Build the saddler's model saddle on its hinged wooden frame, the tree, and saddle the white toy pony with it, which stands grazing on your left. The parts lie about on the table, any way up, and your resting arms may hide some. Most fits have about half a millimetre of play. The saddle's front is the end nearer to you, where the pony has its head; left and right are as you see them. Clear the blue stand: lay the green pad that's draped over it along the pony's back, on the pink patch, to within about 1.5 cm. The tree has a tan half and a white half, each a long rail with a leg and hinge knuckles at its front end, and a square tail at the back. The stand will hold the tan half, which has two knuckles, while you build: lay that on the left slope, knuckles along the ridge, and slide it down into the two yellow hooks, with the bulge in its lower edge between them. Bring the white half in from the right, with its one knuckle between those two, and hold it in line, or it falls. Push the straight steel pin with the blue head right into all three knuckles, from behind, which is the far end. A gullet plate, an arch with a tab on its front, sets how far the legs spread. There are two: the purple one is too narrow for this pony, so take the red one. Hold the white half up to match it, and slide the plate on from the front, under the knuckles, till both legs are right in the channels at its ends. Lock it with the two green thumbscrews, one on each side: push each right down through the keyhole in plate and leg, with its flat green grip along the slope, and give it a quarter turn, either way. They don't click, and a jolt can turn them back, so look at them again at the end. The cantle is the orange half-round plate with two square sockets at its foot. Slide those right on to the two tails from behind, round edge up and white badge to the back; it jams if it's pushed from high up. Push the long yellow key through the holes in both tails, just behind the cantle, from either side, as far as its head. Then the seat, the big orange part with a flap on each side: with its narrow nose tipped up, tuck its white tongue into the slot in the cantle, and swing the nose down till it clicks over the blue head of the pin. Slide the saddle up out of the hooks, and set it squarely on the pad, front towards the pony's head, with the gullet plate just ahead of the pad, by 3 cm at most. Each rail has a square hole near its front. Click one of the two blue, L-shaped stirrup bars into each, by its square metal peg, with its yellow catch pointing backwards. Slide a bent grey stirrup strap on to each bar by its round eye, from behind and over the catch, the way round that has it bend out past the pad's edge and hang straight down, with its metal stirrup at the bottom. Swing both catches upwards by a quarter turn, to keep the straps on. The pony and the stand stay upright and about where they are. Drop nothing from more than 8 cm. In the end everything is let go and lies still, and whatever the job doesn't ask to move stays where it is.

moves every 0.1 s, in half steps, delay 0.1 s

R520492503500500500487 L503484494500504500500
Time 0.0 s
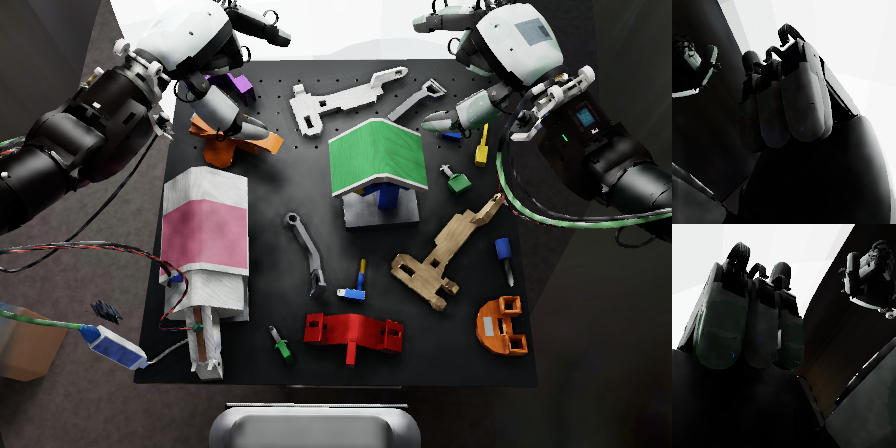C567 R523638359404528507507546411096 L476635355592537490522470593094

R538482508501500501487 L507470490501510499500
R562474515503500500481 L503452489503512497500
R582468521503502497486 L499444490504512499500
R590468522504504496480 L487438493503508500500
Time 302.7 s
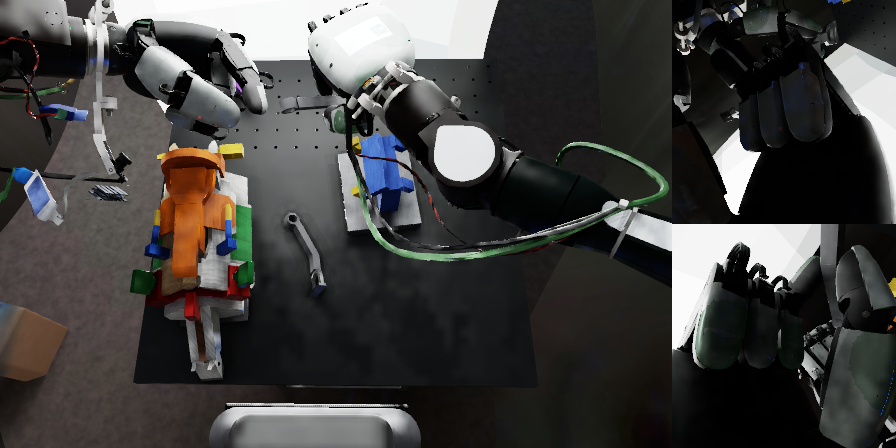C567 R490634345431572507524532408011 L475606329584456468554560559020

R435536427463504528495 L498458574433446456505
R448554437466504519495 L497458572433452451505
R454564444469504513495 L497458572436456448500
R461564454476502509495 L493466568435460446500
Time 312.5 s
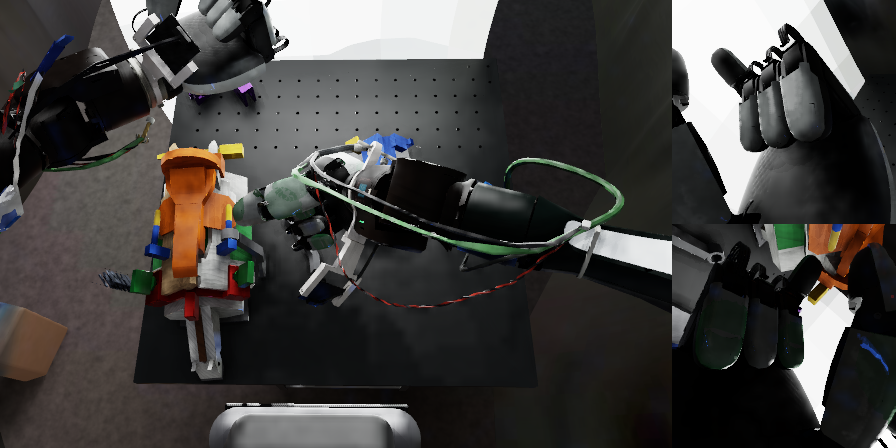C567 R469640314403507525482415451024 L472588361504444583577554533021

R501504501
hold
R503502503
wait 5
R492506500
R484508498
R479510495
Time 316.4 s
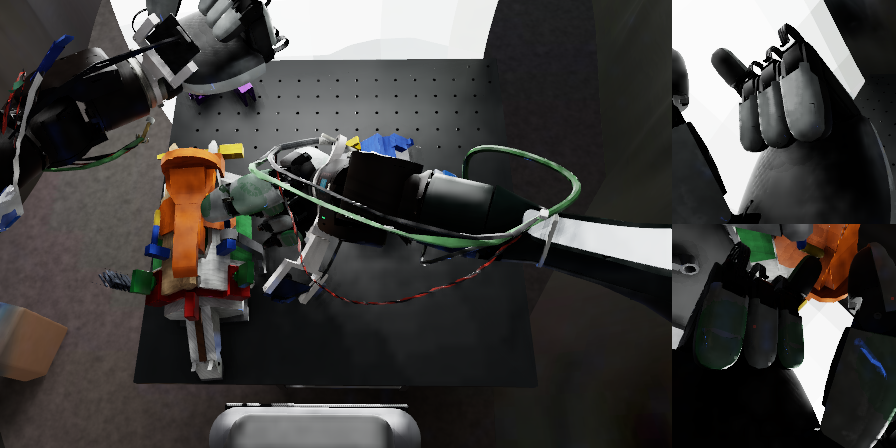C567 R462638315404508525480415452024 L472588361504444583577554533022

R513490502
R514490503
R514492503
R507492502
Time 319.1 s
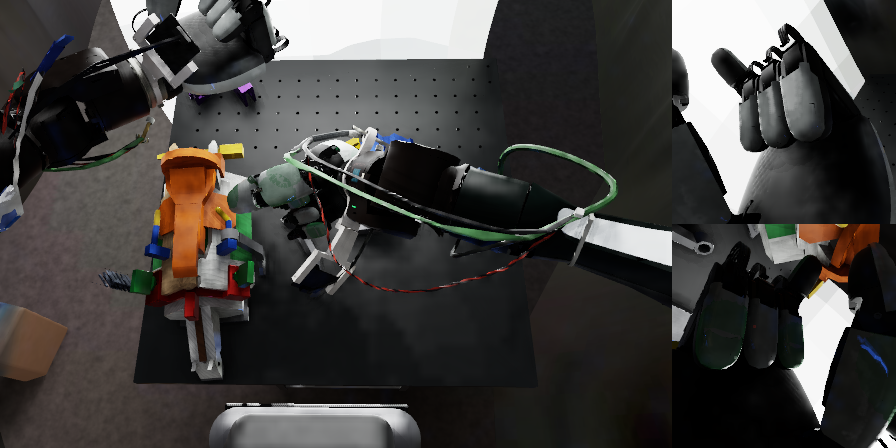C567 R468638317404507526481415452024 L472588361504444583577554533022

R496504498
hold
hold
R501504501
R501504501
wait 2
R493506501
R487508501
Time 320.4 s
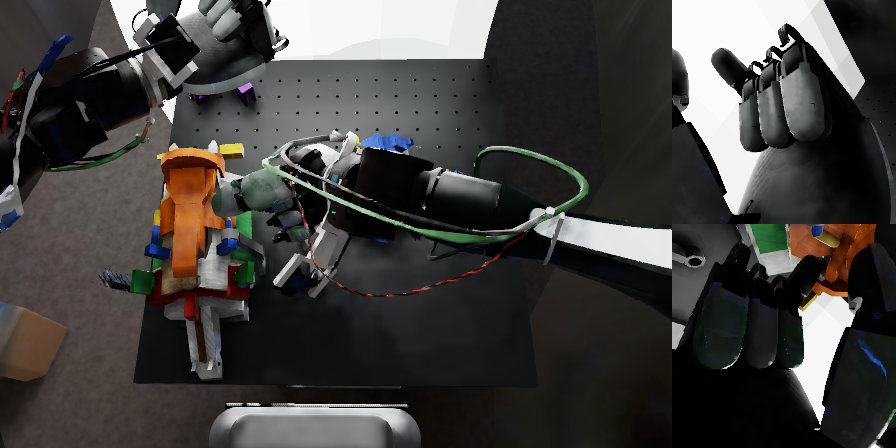C567 R463640317404508526480415452024 L472588361504444583577554533022

R486490486
R490490490
R490490490
R490490490
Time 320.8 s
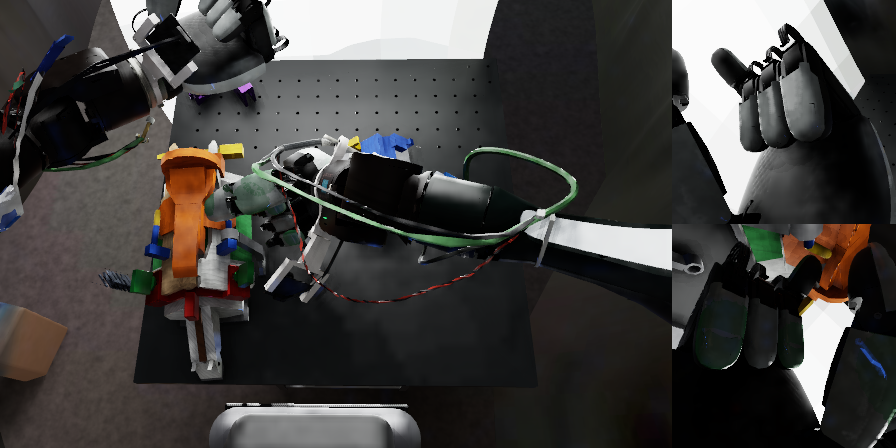C567 R462639315404509526479415452024 L472588361504444583577554533022

R490492490
R492492489
R495496489
R499500487
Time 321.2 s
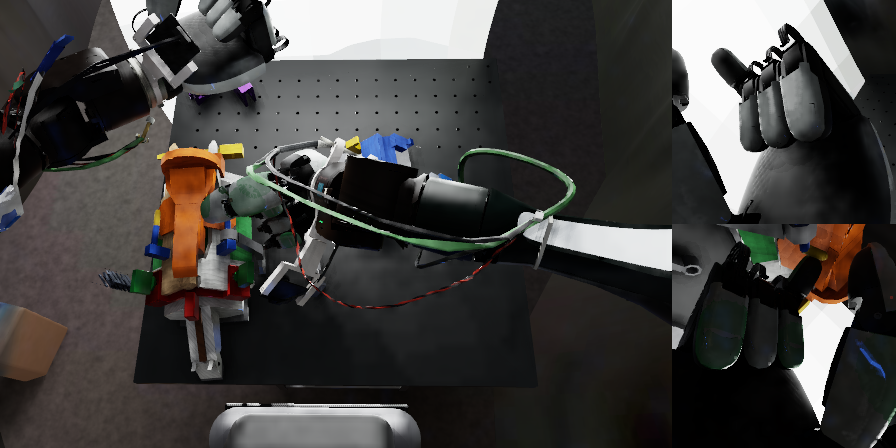C567 R461638314404509527478415452024 L472588361504444583577554533022

R499500490
R499500493
R496496498
R493494504
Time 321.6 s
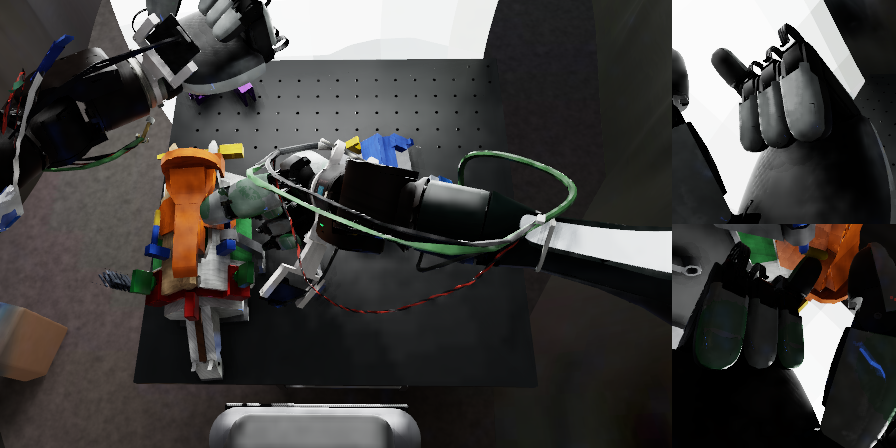C567 R461638314404509527479415451024 L472588361504444583577554533022

R493494507
R491496505
R500494503
R510492502
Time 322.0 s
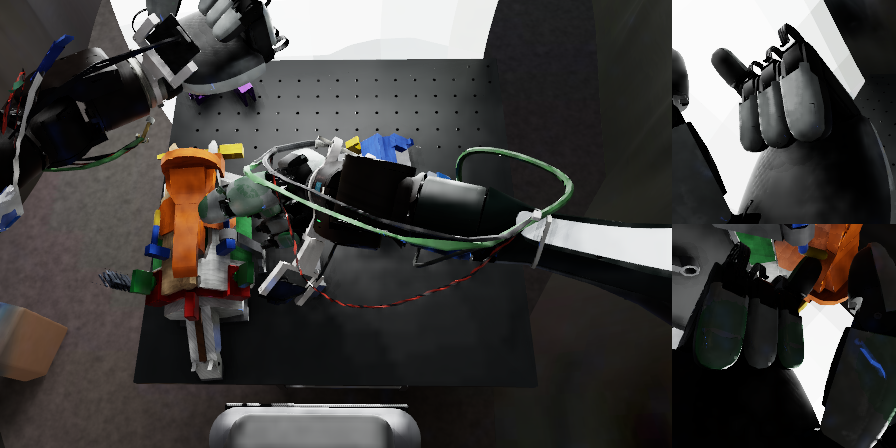C567 R461638314404509526479415452024 L472588361504444583577554533022

R514490503
R511492503
R513492505
R513492502
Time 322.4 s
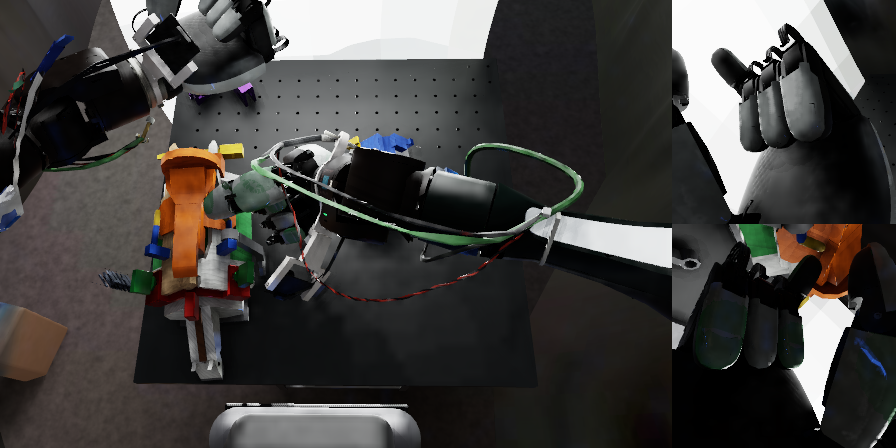C567 R463637315404509526479415452024 L472588361504444583577554533022

R513490502
R514492503
R508494503
R504496502
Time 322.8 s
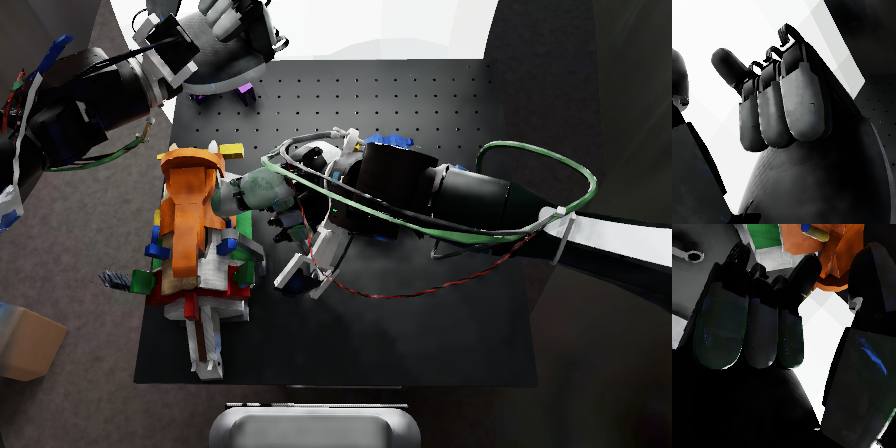C567 R465637316404509526479415452024 L472588361504444583577554533022

R500496500
R499496499
R499496499
R499496499
R499496499
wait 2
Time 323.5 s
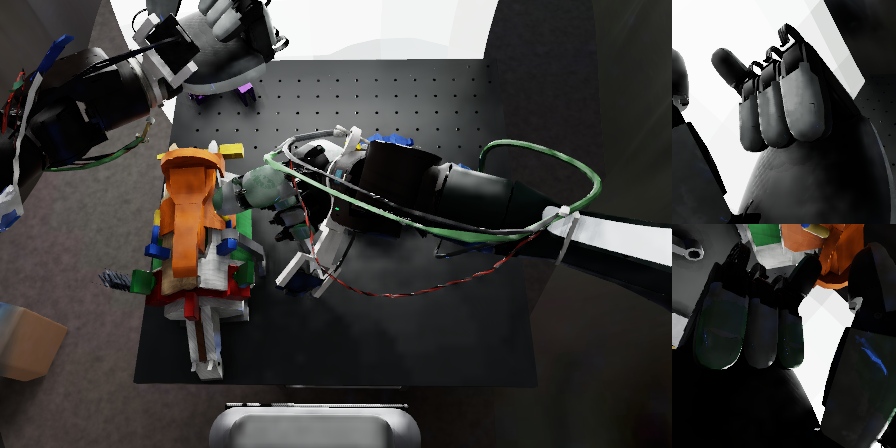C567 R465636316404509526479415452024 L472588361504444583577554533022

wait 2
R513492502
R525482506500500497500
R524482491506486494500
R519484474513470493500
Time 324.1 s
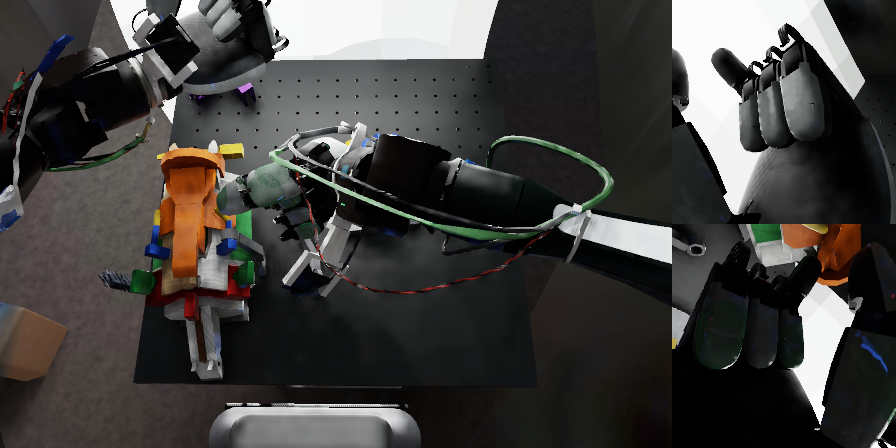C567 R467634315403510522480416450024 L472588361504444583577554533022

R514490456516458490500
R514492451520452489500
R517494454523452489500
R519494457523452489500
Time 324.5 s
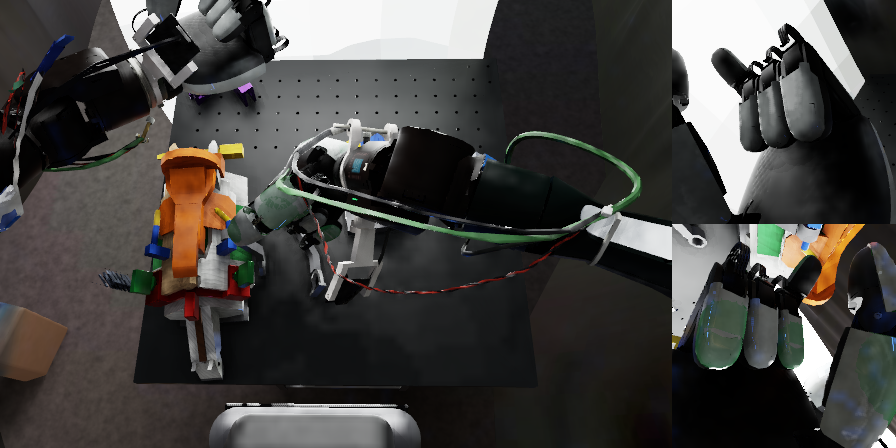C567 R470633305402518492491424435024 L472588361504444583577554533022

R522496462524452491500
R523496467527454491500
R526498472527456491500
R529498475530454491500
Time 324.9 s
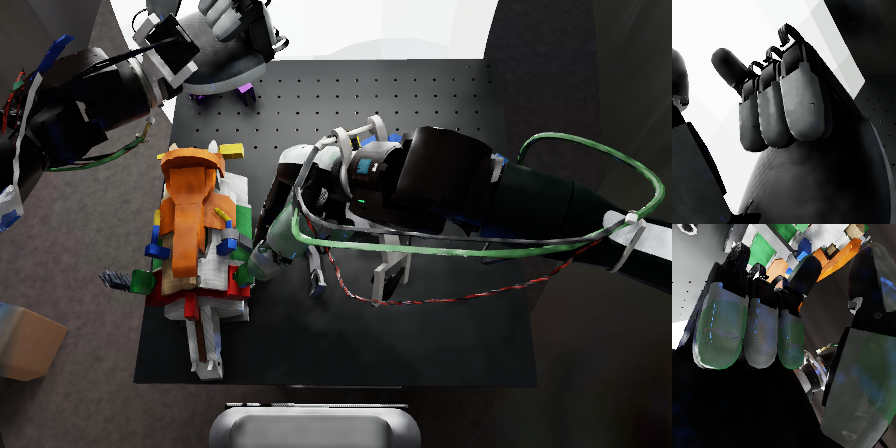C567 R475634297413531462511438423024 L472588361504444583577554533022

R530498482531456492500
R530500488533458491500
R530502494534460489500
R528504498536460491500
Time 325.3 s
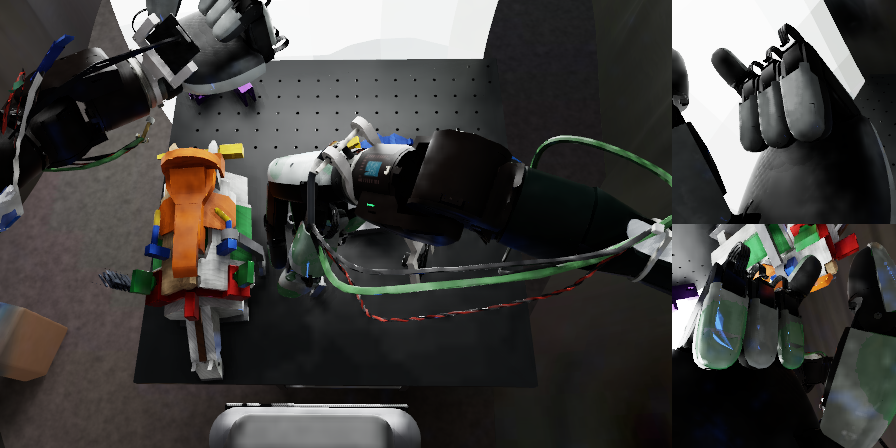C567 R481634294432549445534455418024 L472588361504444583577554533022

R527510508536460491500
R527518513538462491500
R522528520538464491500
R521538522540464490500
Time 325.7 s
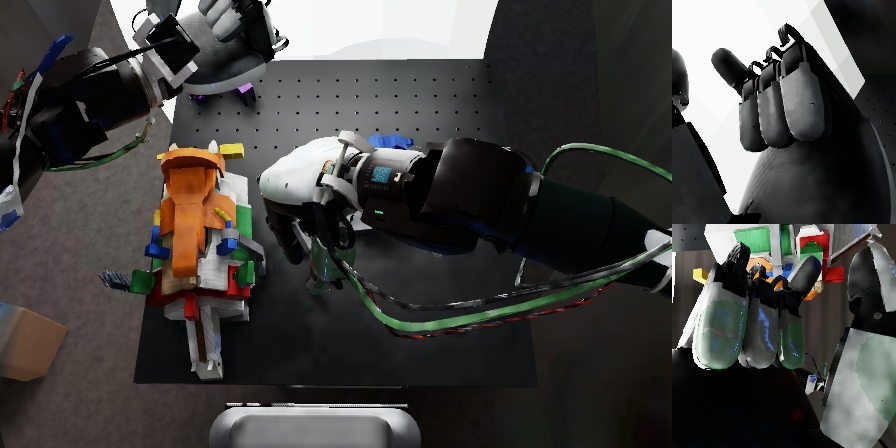C567 R486636296453569444556475421024 L472588361504444583577554533022

R521548527543466490496
R518552527541466491500
R515552524540464490500
R514550523540466490500
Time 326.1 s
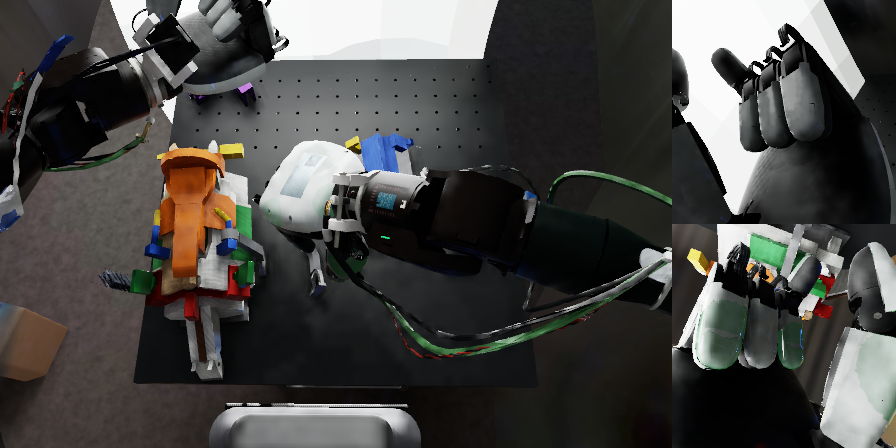C567 R490644302472587460575493434024 L472588361504444583577554533022

R510546519541466491500
R507542516543464492500
R504538510543464492500
R503534509541464494500
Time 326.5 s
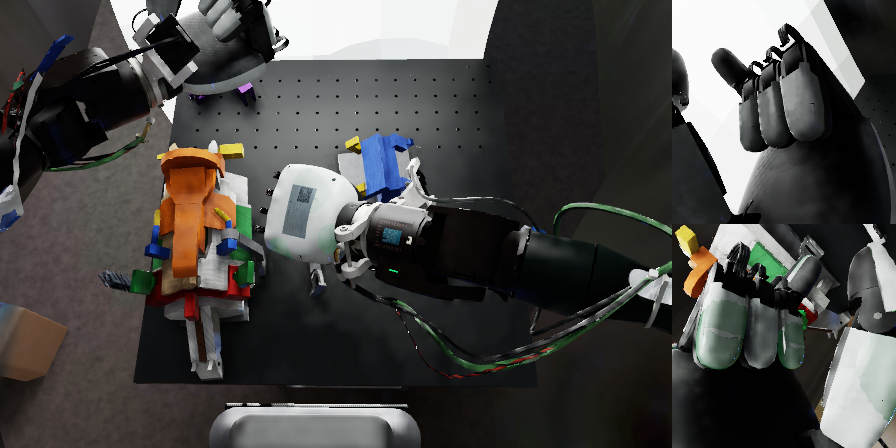C567 R491651307485598485589506455024 L472588361504444583577554533022

R499530501541462494500
R496526496540464495500
R495520489540464498500
R493518484538464499500
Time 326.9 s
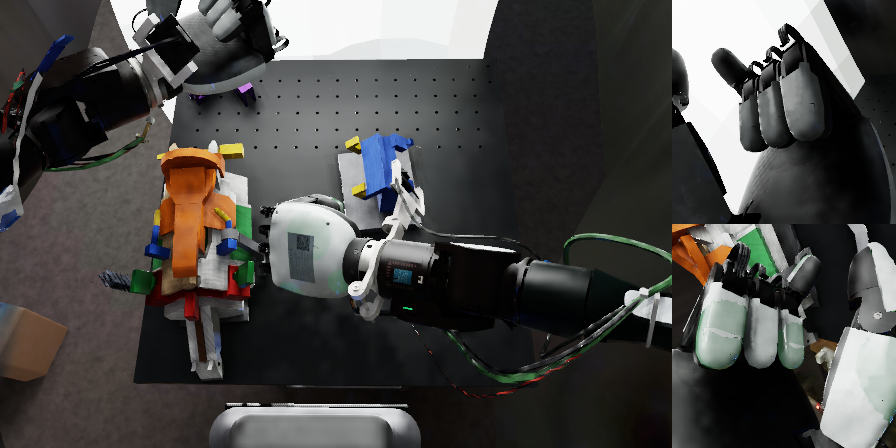C567 R490655309489598514598513483024 L472588361504444583577554533022

R493526484528474501500
R492534489520480500500
R492544491504492502500
R493548498
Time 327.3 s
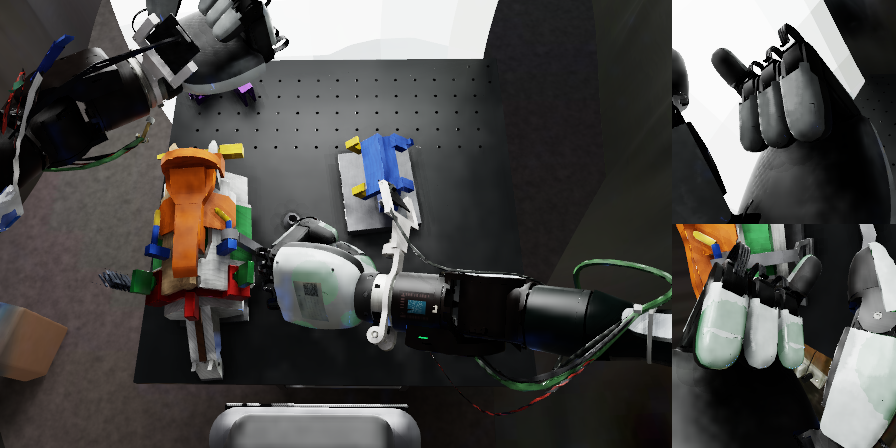C567 R488658307485594532599515504024 L472588361504444583577554533022

R494542497
R493534496
R494520497
R497510497
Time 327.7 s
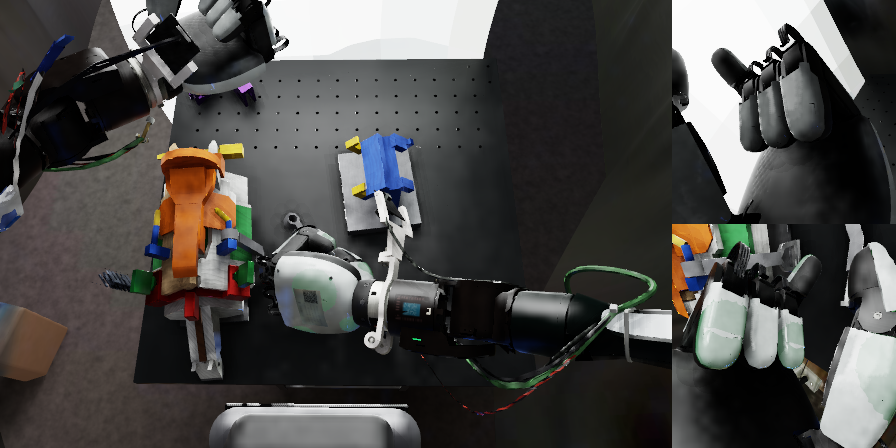C567 R488664308485594531599515504024 L472588361504444583577554533022

R499506499
R500504500
hold
hold
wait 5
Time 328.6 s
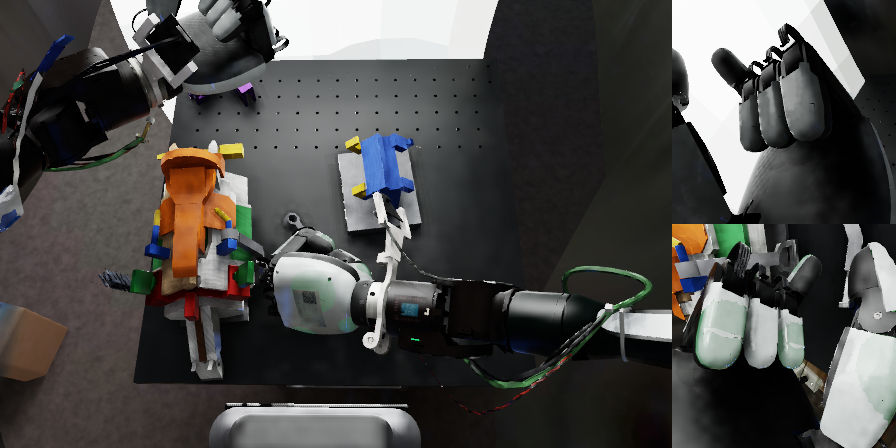C567 R487665308484594531599515504024 L472588361504444583577554533022

hold
R498514504500500497500
R496528507
R494534506
R493534501
R493524498
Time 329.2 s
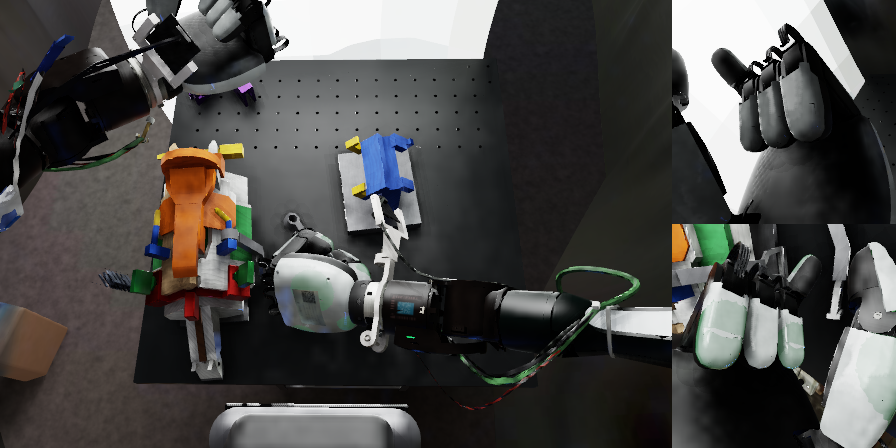C567 R487669309486594531599514504024 L472588361504444583577554533022

R494516497
R496508498500500500490
R497506500500500500490
R499504499500500500481
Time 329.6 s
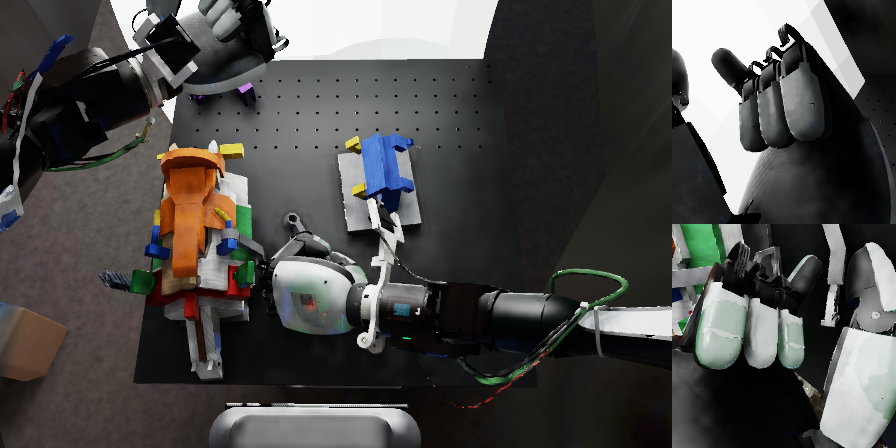C567 R486671309485594532599514504020 L472588361504444583577554533022

R499502499500500500485
R500502500499500499495
hold
hold
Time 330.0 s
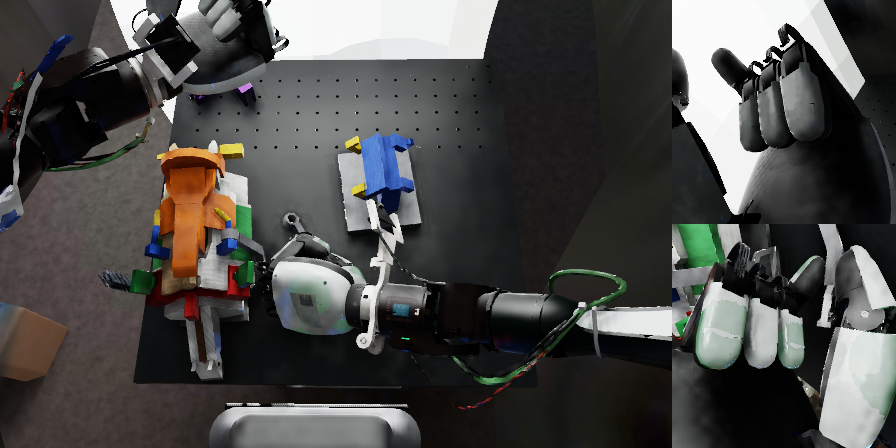C567 R486672309485594531599514504009 L472588361504444583577554533022

R500494500
R500490500
R501480501
R503472500
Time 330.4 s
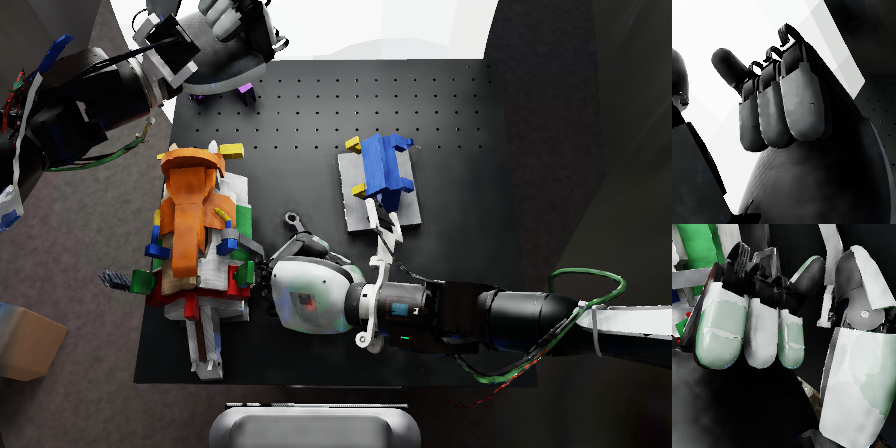C567 R486672309486594531599513504009 L472588361504444583577554533022

R501458501
R501450504
R501464507
R501480507
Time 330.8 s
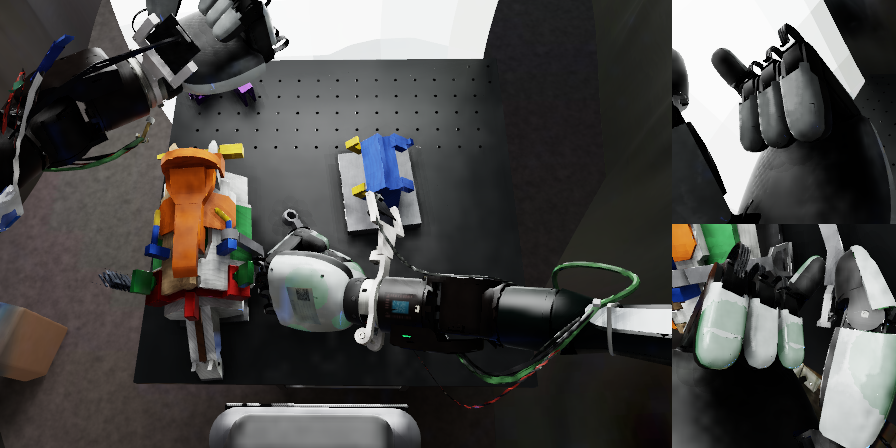C567 R486666309487595529599513504009 L472588361504444583577554533022

R501494504
R501496501
R499496501
R499494501
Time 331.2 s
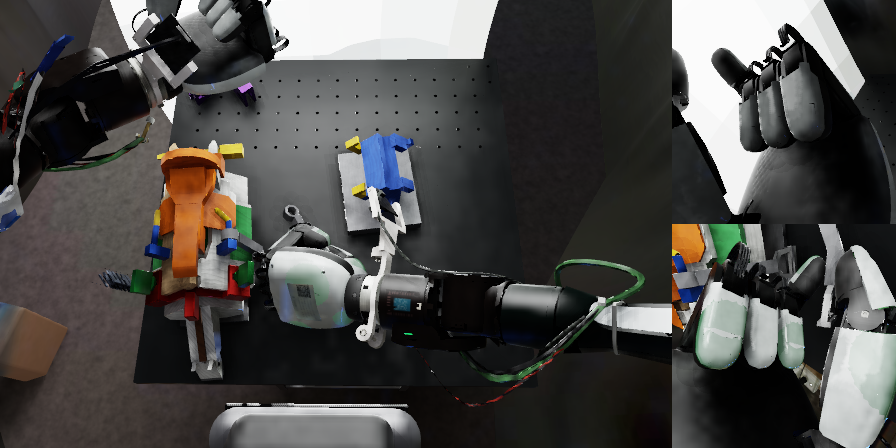C567 R487665309487594530599513503009 L472588361504444583577554533022

R499496501
R499496501
R499494501
R497494500
R499494501
R499496501
R499496501
R513494493
R526494486499500499496
R550480477491506503496
R567468472486512505496
R574452468474522514496
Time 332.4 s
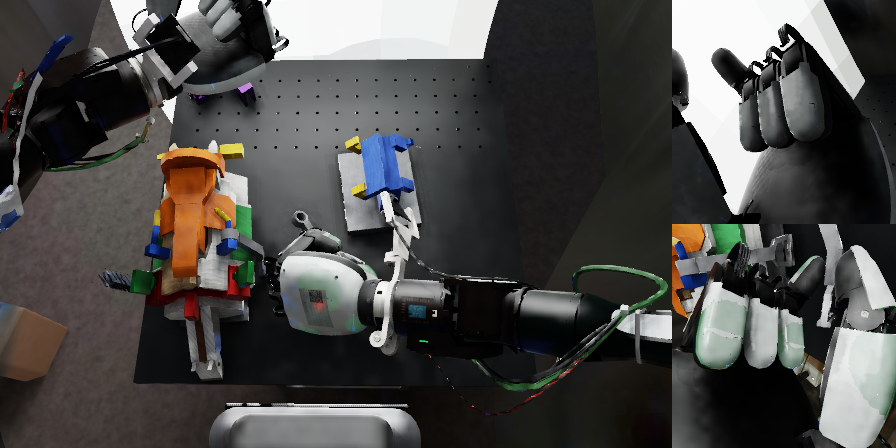C567 R491663305486595526599514501009 L472588361504444583577554533022

R576444463466532519496
R567442466463536522496
R560442467461536523496
R547444480463536525496
